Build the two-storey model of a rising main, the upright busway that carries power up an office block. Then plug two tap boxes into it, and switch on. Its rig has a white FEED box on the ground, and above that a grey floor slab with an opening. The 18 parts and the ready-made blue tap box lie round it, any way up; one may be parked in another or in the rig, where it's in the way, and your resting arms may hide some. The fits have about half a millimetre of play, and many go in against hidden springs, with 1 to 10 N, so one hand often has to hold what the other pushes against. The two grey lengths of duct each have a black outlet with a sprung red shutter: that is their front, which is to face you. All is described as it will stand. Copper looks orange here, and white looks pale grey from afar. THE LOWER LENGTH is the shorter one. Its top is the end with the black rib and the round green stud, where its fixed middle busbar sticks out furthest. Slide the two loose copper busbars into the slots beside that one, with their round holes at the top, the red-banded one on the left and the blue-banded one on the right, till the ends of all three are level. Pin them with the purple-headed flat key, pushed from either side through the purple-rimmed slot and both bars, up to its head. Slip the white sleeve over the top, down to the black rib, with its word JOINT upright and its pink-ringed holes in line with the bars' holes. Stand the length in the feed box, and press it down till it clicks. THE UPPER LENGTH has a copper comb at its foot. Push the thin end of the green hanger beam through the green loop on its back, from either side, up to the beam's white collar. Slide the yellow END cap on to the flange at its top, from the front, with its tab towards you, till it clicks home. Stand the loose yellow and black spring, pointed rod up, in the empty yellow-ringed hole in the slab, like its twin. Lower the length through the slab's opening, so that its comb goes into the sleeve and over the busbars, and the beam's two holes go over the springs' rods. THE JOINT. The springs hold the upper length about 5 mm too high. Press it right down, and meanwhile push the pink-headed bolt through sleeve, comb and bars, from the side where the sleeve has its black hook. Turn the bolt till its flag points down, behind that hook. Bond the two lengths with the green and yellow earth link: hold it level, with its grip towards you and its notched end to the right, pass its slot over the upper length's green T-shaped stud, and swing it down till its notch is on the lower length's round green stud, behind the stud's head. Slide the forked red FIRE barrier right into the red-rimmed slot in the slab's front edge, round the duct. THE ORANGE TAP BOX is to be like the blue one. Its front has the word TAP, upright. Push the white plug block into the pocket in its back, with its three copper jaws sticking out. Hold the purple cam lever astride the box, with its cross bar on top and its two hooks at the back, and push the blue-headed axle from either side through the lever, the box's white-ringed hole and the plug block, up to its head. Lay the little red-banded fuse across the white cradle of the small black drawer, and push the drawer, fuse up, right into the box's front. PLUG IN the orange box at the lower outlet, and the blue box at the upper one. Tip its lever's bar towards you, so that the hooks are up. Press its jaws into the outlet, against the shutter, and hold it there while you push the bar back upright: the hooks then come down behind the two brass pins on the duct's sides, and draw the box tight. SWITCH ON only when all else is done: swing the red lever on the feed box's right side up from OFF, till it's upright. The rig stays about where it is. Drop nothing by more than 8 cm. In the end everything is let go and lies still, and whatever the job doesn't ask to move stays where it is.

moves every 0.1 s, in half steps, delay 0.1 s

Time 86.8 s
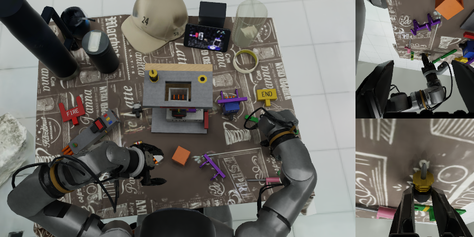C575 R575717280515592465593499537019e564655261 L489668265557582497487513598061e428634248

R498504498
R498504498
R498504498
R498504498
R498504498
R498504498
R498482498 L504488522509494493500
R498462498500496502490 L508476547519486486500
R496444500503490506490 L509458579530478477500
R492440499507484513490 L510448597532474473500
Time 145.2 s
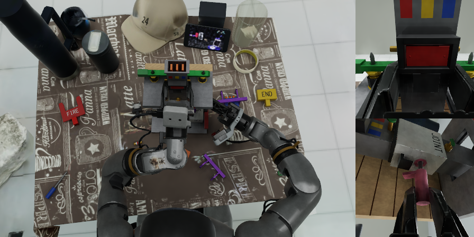C575 R513676313415479548500408460015e568663255 L498648315501486599600501499044e458677264

R504500498559502495490 L502514500
R504500498557502495490 L502514500
R504500498554502497490 L502514500
R502502498534500497490 L502514502
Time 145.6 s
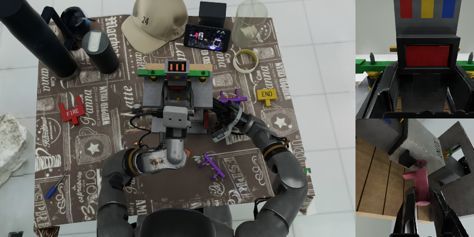C575 R513676313415464539499427432015e563668257 L498648315501486599600501499044e458677264

R502500500516500495490 L504514502
R494498499504498496490 L504514500
R488500501 L502514500
R482500500 L502514500
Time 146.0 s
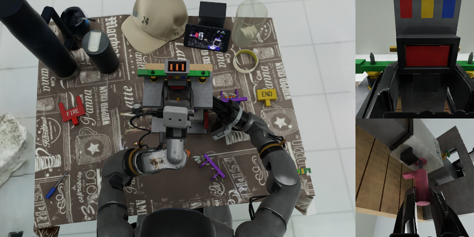C575 R513676313415461535499435424014e561670258 L498648315501486599600501499044e458677264

R478500500 L502514500
R478498500 L504514502
R478500500 L504514502
R484500499 L502514500
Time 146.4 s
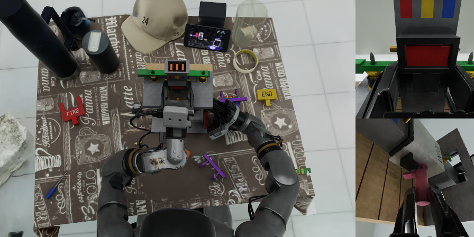C575 R511676313415461535499435424014e560670258 L498648315501486599600501499044e458677264

R488498499 L502514500
R490498499 L502514500
R492500499 L502514502
R494500499 L502514502
